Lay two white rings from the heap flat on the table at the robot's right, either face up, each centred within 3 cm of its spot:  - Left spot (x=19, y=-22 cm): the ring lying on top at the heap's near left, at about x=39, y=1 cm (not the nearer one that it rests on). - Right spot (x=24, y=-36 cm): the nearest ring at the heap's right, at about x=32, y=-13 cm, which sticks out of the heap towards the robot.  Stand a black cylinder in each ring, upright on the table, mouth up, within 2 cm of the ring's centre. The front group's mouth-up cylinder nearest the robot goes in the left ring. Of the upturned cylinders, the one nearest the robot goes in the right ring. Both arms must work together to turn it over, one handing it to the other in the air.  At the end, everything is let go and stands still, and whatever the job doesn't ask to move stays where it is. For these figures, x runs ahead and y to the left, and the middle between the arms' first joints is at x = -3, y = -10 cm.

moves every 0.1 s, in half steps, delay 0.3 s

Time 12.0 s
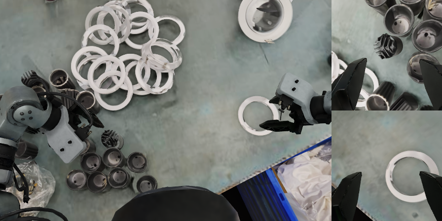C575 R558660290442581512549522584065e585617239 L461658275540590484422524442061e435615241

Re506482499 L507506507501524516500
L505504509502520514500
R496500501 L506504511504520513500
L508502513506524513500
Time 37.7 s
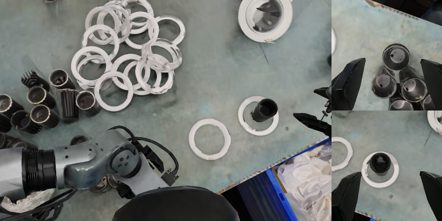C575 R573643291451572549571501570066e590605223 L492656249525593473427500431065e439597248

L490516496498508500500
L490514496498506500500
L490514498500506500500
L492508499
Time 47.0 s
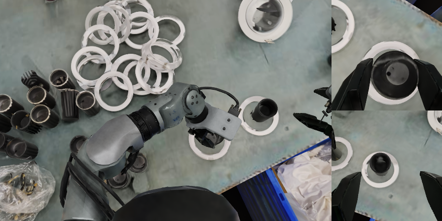C575 R573643291451572549571501570066e590605223 L533670276550581469448499415060e477619261

L498506500
L498504500
L496484501
L491466503
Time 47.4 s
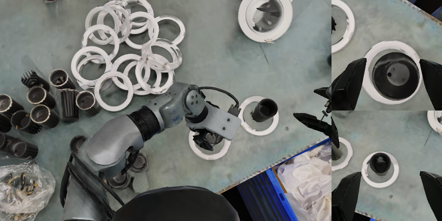C575 R573643291451572549571501570066e590605223 L533670277550581469448499415062e476619262

L487440506e474476508
L487424506e472472508
L479416515
L471414520
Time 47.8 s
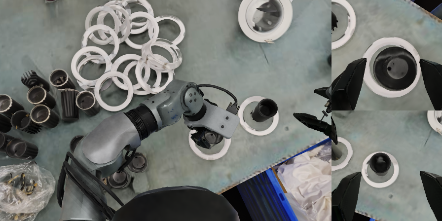C575 R573643291451572549571501570066e590605223 L531666277549581469448498415062e474616262

L482444513
L496472501
L504492499
L502492500
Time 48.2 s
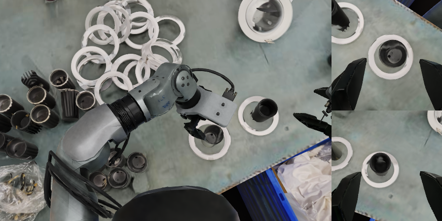C575 R573643291451572549571501570066e590605223 L526653281549582470448499414062e470611263

L502494500
L502494500
L502494500
L502496500
hold
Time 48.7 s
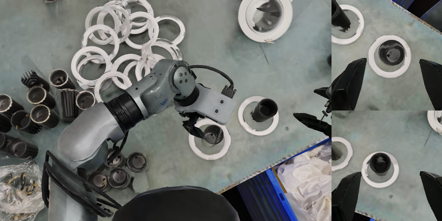C575 R573643291451572549571501570066e590605223 L526653280549581469448499415062e470610263

hold
hold
hold
hold
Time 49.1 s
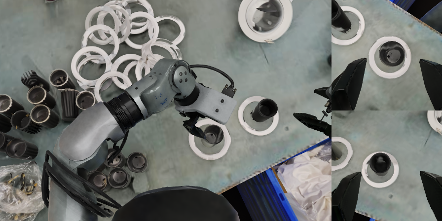C575 R573643291451572549571501570066e590605223 L526652280550581468448499415062e470610263

hold
hold
hold
hold
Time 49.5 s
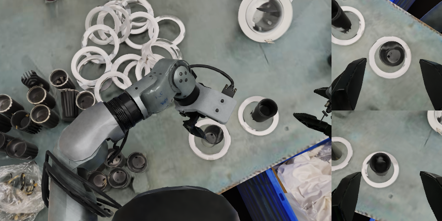C575 R573643291451572549571501570066e590605223 L526652280550581469448499415062e470610263

hold
hold
hold
hold
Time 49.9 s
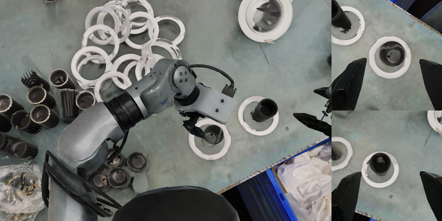C575 R573643291451572549571501570066e590605223 L526652280550581469448499415062e470610263

done
